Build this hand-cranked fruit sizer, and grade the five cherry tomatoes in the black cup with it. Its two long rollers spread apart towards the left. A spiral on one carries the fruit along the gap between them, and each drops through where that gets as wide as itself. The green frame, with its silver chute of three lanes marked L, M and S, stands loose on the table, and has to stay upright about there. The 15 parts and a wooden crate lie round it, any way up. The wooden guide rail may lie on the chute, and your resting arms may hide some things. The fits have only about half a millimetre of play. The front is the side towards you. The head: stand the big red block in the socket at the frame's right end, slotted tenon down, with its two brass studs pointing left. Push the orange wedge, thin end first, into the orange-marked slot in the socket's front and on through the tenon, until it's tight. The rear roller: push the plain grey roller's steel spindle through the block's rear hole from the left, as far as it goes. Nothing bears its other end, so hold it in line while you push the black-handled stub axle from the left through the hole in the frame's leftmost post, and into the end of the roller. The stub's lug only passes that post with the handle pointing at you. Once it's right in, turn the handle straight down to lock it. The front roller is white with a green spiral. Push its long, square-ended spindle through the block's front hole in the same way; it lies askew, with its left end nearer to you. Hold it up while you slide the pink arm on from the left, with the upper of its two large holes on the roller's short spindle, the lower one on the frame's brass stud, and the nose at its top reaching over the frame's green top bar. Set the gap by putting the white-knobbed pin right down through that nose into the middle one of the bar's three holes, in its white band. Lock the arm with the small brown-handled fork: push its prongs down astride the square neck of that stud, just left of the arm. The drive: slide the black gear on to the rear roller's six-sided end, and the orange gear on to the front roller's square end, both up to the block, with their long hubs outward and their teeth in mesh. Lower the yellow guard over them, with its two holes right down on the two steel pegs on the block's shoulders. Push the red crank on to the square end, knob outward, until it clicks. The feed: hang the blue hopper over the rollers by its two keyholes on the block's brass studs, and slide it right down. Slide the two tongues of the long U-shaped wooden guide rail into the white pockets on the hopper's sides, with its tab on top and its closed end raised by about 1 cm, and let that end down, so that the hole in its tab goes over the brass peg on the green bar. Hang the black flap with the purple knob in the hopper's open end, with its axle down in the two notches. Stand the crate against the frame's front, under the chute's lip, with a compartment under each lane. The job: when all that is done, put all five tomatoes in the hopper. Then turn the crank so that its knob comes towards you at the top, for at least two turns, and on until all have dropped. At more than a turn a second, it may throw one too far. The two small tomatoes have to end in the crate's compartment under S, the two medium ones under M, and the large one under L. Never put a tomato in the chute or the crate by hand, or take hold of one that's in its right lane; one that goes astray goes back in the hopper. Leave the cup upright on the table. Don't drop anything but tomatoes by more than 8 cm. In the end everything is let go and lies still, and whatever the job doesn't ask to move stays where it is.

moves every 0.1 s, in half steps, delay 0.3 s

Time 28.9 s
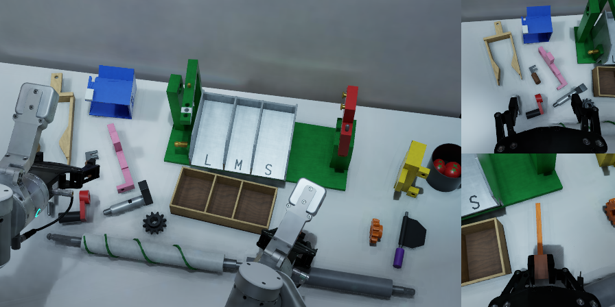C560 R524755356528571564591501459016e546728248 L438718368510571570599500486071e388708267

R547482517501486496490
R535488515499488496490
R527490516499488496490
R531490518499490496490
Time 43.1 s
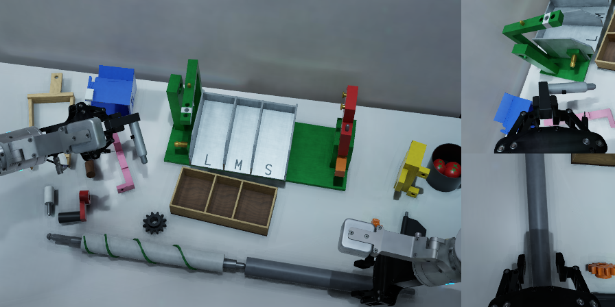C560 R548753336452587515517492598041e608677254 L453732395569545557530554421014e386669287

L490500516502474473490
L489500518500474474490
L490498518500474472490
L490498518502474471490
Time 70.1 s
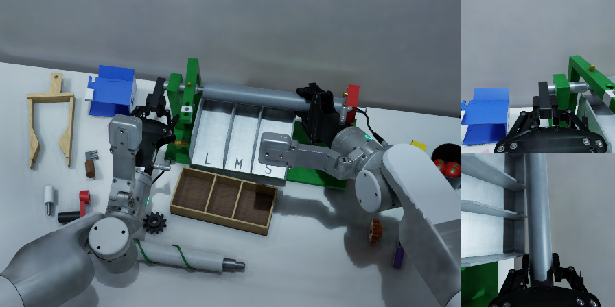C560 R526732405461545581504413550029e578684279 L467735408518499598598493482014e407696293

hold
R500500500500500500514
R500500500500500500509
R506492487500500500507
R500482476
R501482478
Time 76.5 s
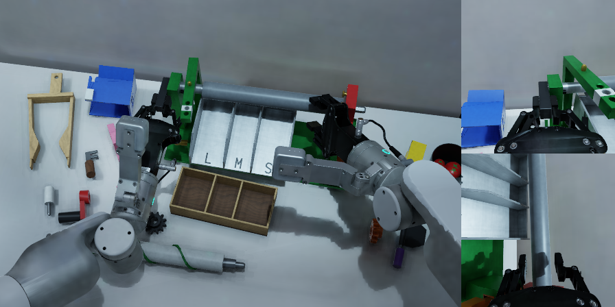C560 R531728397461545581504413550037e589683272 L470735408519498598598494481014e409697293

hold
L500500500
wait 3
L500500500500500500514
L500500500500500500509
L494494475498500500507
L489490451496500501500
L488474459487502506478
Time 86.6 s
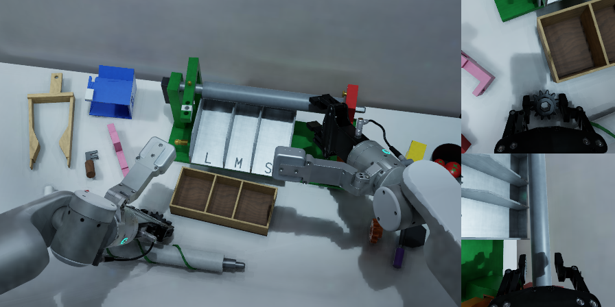C560 R531728397461545581504413550037e590682272 L467760364524587543588498453039e390677290

R512428488491520524500 L506454489500502500490
R516414487494520525500 L523444478502508500490
R512418488493518523500 L535452466502510500490
R511442490494514517500 L533468467502510500490
R511444490496514517500 L545480475502510498490
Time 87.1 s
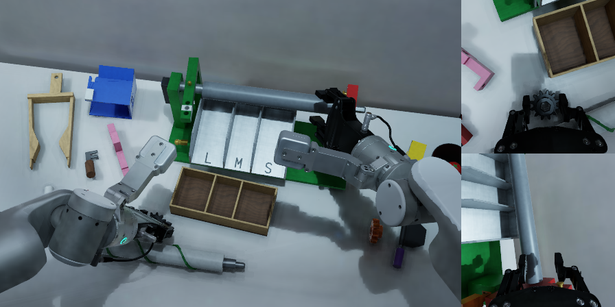C560 R532719395464544582518417553037e592681270 L467756361524587542588499452039e389676289

R514446488495516519500 L562486479502512500490
R514444488494514517500 L568488480500514500490
R521460481494514517500 L569490486500514498490
R528472472495514519500 L570494492502512498490e540516522
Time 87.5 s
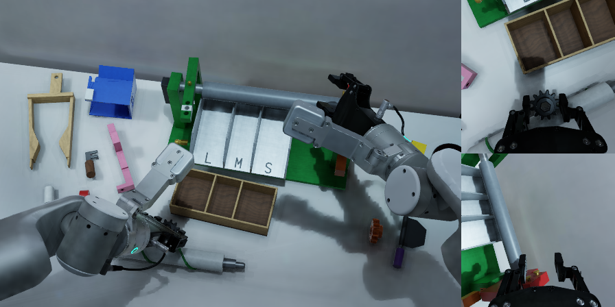C560 R534707393467543584535423553037e595680268 L475751355527587541584499446039e390675290

R534482469495514519500 L576494493502512500490e546518525
R537490462494516517500 L575498491500512500490
R542498457492516517500 L576498493500512500490
R542502455493514519500 L576498493502512500490
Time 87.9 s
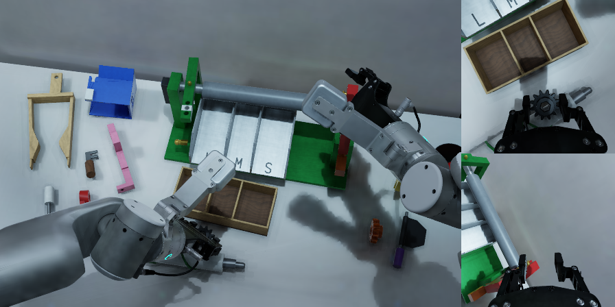C560 R539699389470543586550431552037e599680264 L489749352531587538579499439039e397676295

R546502455495516519500e523526452 L578496494502514500490
R546506453492516517500e521526452 L576496495500514500490
R544508453492516517500 L572496497502512500490
R548504452493516519500 L570498510502512500490e559510514
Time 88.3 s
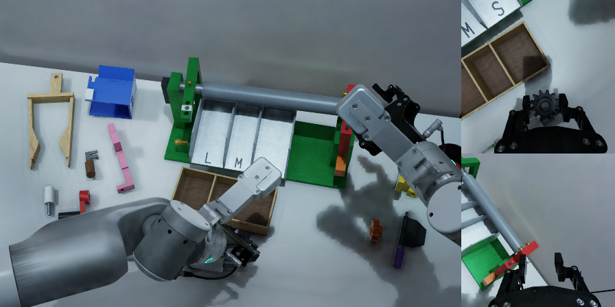C560 R547698380474542587565441548037e604682256 L504749350535587536573499432039e408679300

R549506448493516521500 L572500520500514500490e565506513
R544506457494516517500 L560500521500510498490
R544506455492516517500 L545504528502508500490
R549504448491516522500 L536512535502508500490
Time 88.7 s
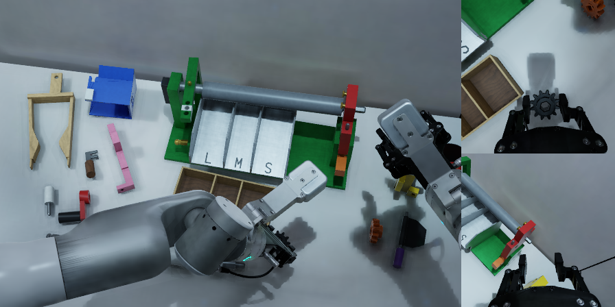C560 R557698370478543588579455542037e609686245 L521750351538587532565499424039e421679303

R546506457492514515500 L529512530500508500490
R544514457492516515500 L515524520
R545520451491520522500 L506536513
R535516464494514515500 L503532506
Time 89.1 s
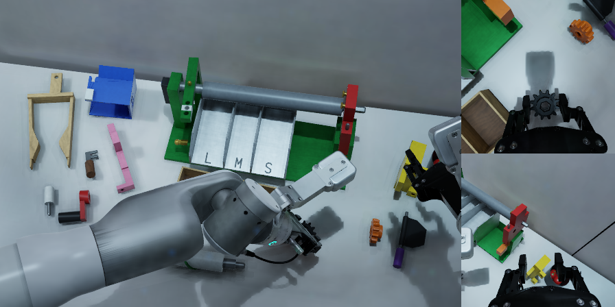C560 R564698362481545588588467535037e612686236 L528751356541586530561499421039e429680305

R524534474494512515500 L502516500
R521546477493516519500
R523552476492514515500
R513542482494510511500
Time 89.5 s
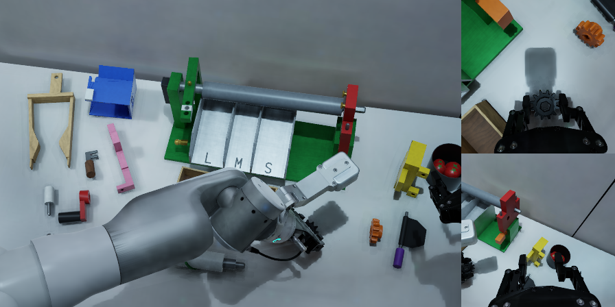C560 R572701354485546587595482526037e615685226 L530756358541586529560499420039e433681305

R512536486495508509500e498512484
R506530489497506509500
R505526491497506509500
R503522493497506507500
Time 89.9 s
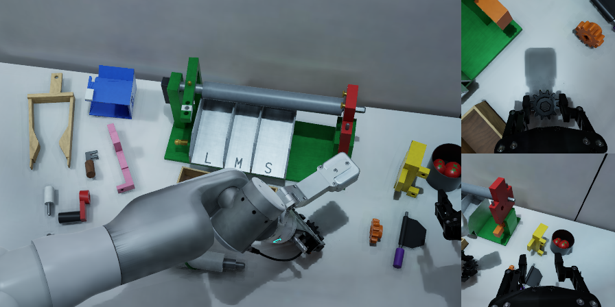C560 R575709351488548587598492518037e615685222 L530756358541586529560499420039e433681305

R503516495497504505500
R501516494497502505500
R503516495499504504500
R505518495499504504500
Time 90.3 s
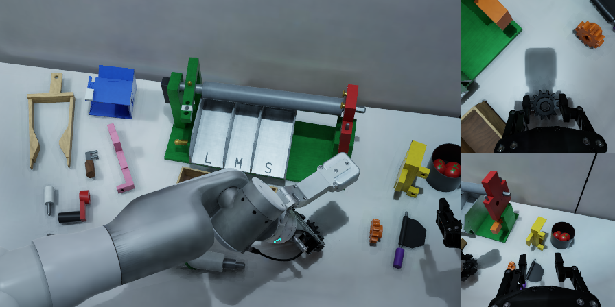C560 R576713350489549586599497514037e615687220 L530756358541586530560499420039e433681305

R503512495
R502506498
hold
hold
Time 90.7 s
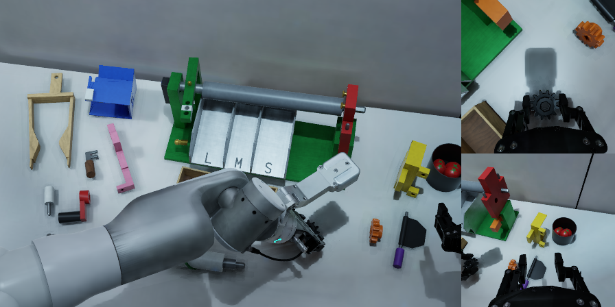C560 R577716349489550586599500512037e615687219 L530757358541586530560499420039e433681305

hold
L498506500
L498512502
L500516500
L500510498
L500510498
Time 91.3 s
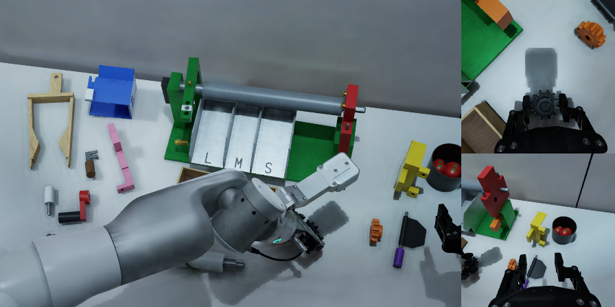C560 R577716349489550586599500512037e615687219 L530757358541586530560499420039e433681305

L500510500
L500508498
hold
hold
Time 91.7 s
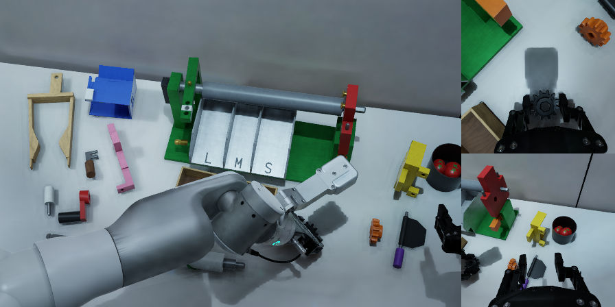C560 R577716349489550586599500512037e615687219 L530759359541586530560499420039e434682304

hold
R478518499500500500514 L502500498498500500514
R453536497500500500514 L502500498498500500509
R433548496500498500510 L500500498500500500507
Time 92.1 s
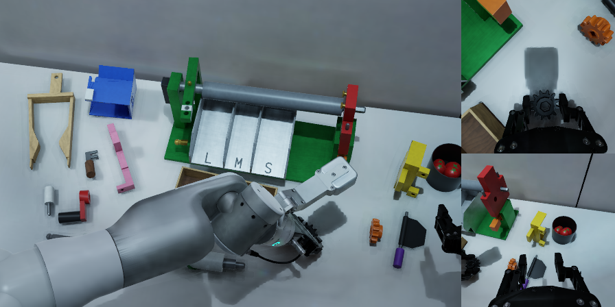C560 R577716349489550586599500512037e614688219 L530760359541586530560499420039e434682304

R457528496
R457528496 L490482498
R449534499 L481464493
R433546496 L475452494502498498500
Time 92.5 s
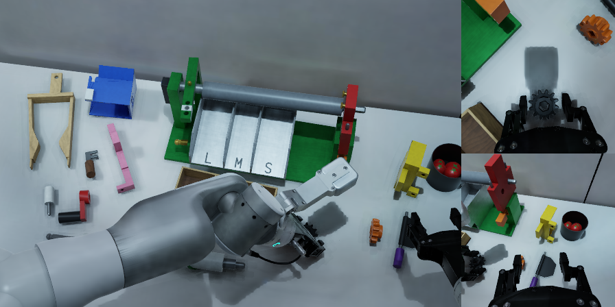C560 R569723348490550586599499512051e612693221 L530760358541586530560499420047e434682304

R457528498 L486468498
R457528496 L478466501506496497500
R451534499 L464454501508494497500
R437546495 L454442505507492495500
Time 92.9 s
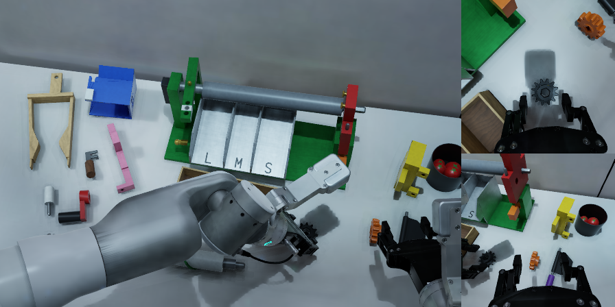C560 R560730348490550586599499512051e608700224 L526755357541586530561499421047e428680304

R459530498 L474462504505494495500
R459528498 L470462504507494493500
R453534499 L458454504509492493500
R439544495 L445446510511488492500
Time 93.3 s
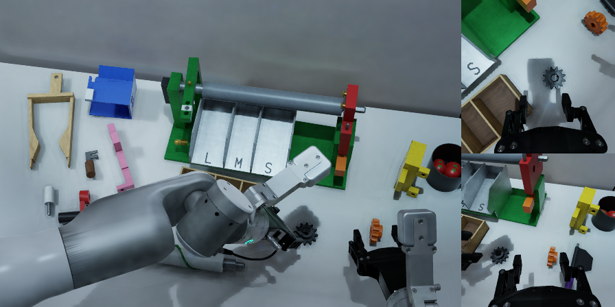C560 R551736348490550586599499512051e604706226 L519747357541584535564500424047e419679303

R459530496 L466462505507492495500
R462528500 L466462505507492495500
R456532504 L456452506509490493500
R444542504 L445444512511488492500
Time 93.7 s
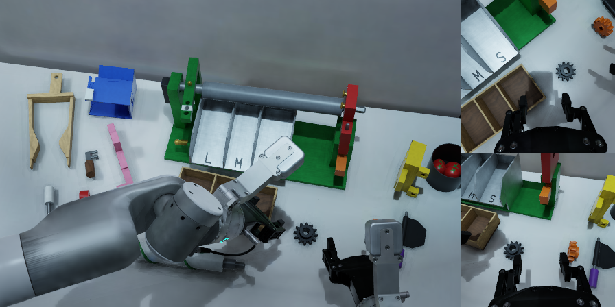C560 R541744347489550586599500513051e598712229 L510739358542580543570502428047e408677300

R464524503 L467462507507494495500
R478520513 L466462505505494495500e467502481
R482520527 L454452507509490493500e458502474
R474526530e466520519 L443448511511488492500
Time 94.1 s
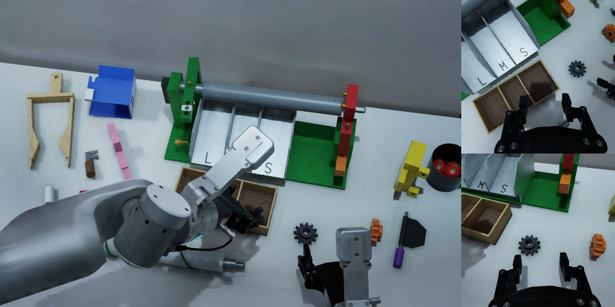C560 R533751347489551586599500513051e592717231 L502731359543576550574503433047e399675296

R483514521e475516512 L466468505505492495500
R493504507 L462472506505492495500
L447466508509490493500
L433464512511488492500
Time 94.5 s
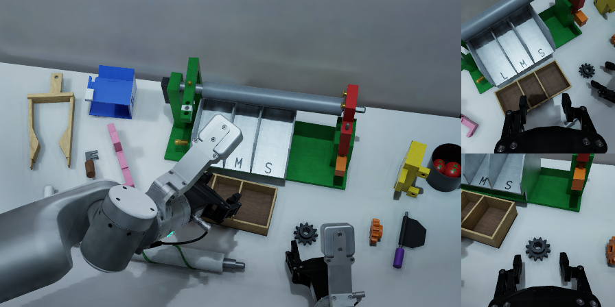C560 R530755352489550586599500512051e588719234 L493723361542571556578503438047e391675291

L432478508511488492500
L428488509511488492500
L425496509509488493500
L454496505505492495500
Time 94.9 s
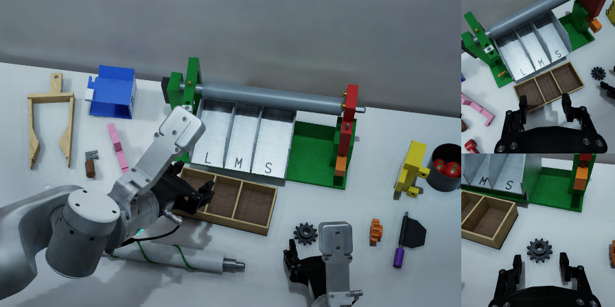C560 R530756352490550586599500512051e587720234 L481717363541565564583503444047e383673284

L454498505506492497500
L443496509509490495500
L427500511509488493500
L450504503505492495500
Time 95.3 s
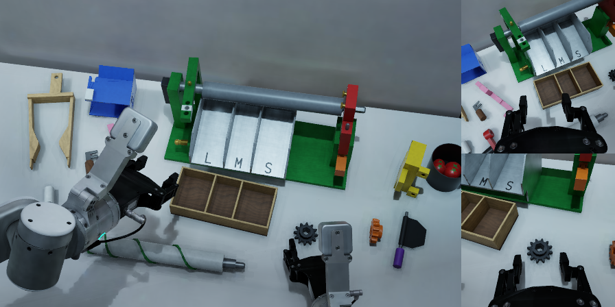C560 R530755352490550586599500512051e587720234 L471716364539560569586502449047e377673276

L460504502504494497500
L466500503504496497500
L462502504504494497500
L470502502504494497500
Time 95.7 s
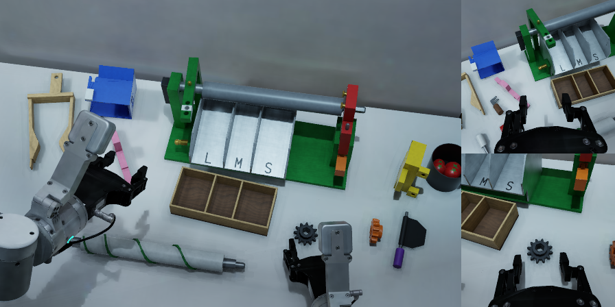C560 R530755352490550586599500512051e587720234 L459716366537554575589501455047e371671268

L476502502
L482502501502498500500
L482500503504498499500
L484502500502498498500
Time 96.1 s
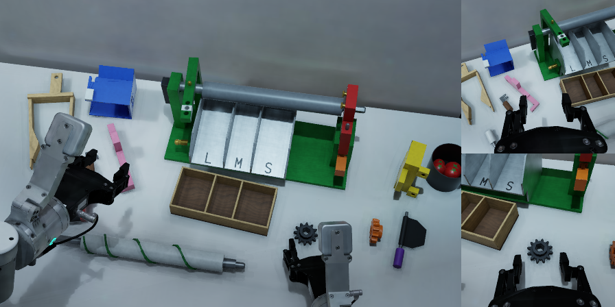C560 R530755352489550586599500512051e587720234 L454716367535552578591500458047e369670265

L484502500502498498500
L484502500502496498500
L490502499
hold
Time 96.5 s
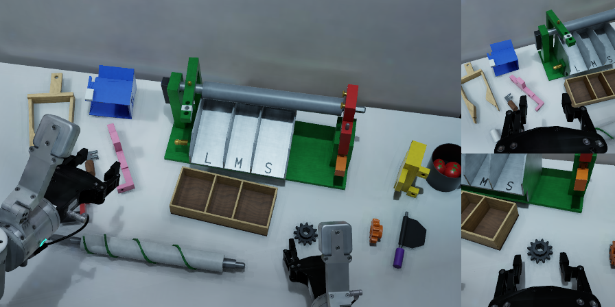C560 R530755352489550586599500512051e587720234 L450716367535550579591500460047e368670262

hold
hold
hold
R498506512
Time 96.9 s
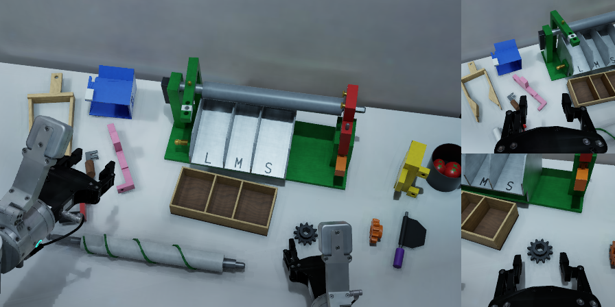C560 R530755352489550586599500512051e587720234 L449716367534550580592500461047e368669261

R497512521498500500500
R500512524
R499508520496500501500
R498506516
R498504514
R500506514
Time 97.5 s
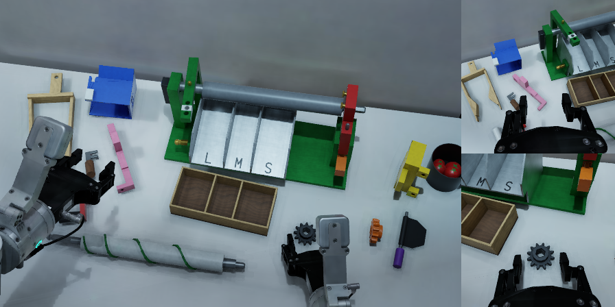C560 R529758355489551585599500512051e586720237 L449716367534550580592500461047e368669261

R500506514
R500504514
R501502508500500500460
R501500504500500500460
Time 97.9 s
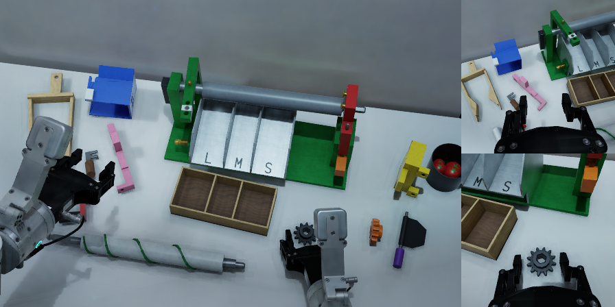C560 R529759358489552585599500513051e584720239 L449716367534550580592500461047e368669261

R502500502500500500461
R502500502500500500463
R502500502500500500463
R502500502500500500463
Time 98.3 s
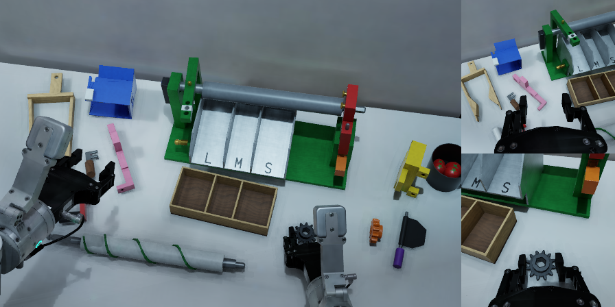C560 R529760359489552585599500513039e584720240 L449716367534550580592500461047e368669261

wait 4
R502474500500502502490
R504450499499502506490
R513436504498506514490
R523438505497512523490
R527444504494514529490
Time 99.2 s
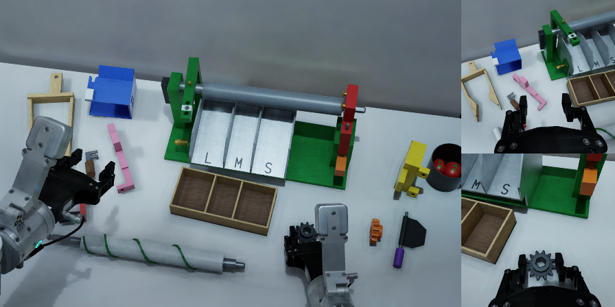C560 R529757359489553584599502512039e584720240 L449716367534550580592500461047e368669261

R531452504493514531490
R535454505493516531490
R533454503493518533490
R531454504493516533490
